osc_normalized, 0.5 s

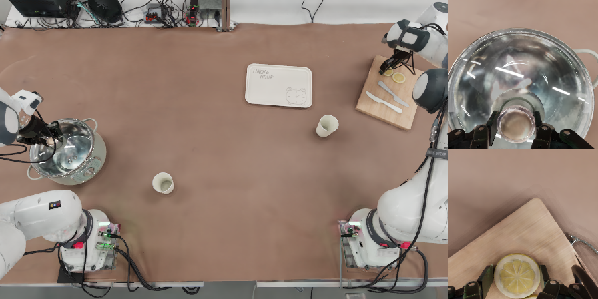R 713 -751 29, 1 0 -100, 51 -86 1, 58. L 288 632 182, 1 0 -100, 38 -93 0, 42. Camera -83 8 1068, 36 1 -93, 0 -100 -1

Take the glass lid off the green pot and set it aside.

[0.002, -0.003, 0.005, -0.003, 0.013, 0.004, 0.29, 0.010, -0.001, -0.001, 0.003, -0.014, 0.008, 0.53]
